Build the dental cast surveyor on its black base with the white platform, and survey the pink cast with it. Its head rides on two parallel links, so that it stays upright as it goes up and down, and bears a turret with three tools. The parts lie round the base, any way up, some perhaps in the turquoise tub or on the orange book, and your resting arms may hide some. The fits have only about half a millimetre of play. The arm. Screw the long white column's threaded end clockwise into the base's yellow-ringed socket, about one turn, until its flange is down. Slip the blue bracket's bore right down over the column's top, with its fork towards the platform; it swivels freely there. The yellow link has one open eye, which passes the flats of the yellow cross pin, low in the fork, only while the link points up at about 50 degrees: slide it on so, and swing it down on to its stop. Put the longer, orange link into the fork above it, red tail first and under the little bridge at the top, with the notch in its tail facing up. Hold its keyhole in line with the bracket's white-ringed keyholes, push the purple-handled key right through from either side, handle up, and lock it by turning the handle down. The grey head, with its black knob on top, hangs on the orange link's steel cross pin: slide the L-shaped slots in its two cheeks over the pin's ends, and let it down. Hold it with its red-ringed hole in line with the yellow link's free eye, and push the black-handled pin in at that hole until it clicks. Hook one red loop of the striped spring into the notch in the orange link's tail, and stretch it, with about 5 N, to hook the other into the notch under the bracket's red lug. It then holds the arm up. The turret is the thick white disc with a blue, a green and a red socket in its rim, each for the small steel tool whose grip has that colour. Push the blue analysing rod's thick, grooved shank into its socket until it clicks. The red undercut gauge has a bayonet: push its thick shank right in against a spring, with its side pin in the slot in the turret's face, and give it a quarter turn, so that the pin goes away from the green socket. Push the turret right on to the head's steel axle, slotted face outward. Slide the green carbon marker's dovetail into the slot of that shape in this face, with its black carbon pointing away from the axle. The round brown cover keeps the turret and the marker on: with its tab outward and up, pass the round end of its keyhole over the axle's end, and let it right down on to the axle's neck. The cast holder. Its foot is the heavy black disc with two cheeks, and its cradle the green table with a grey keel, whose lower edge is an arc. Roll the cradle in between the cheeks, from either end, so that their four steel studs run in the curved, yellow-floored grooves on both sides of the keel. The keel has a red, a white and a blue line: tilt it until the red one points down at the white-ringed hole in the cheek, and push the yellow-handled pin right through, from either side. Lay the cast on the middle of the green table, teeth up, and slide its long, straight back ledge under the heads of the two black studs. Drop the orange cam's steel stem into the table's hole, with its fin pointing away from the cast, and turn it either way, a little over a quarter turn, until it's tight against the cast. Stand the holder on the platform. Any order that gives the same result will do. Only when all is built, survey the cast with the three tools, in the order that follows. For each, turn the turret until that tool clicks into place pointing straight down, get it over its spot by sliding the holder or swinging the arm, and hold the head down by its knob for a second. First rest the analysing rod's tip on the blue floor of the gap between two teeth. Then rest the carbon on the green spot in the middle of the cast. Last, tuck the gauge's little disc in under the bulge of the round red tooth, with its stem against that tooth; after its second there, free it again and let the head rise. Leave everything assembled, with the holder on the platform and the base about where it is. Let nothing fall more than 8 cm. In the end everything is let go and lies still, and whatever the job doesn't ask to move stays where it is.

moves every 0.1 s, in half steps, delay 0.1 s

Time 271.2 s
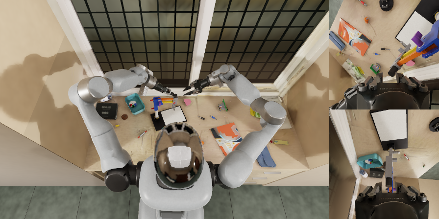C559 R532752430417556495509505401030e627694348 L514744421562578513433543561032e429634348

R526508491499520533500
R525510493497522532500
R525510493495522531500
R523510492495522531500
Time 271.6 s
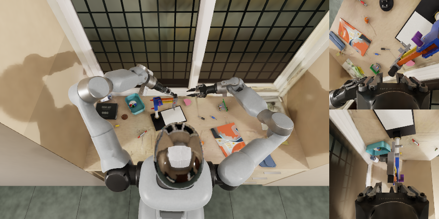C559 R538753429406534508493505400030e636702337 L514744421562578513433543561032e429634348

R523512492494522530500
R521514490491522530500
R520514492491522530500
R521516490492524529500
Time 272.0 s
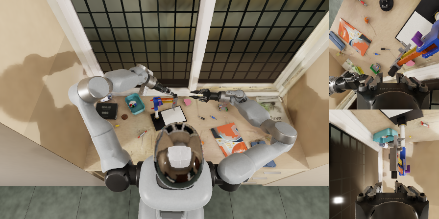C559 R542754428404513523476497403030e640708329 L514744421562578513433543561032e429634348

R520516492491524528500
R518516488488522528500
R517516490486524527500
R517518490484524526500
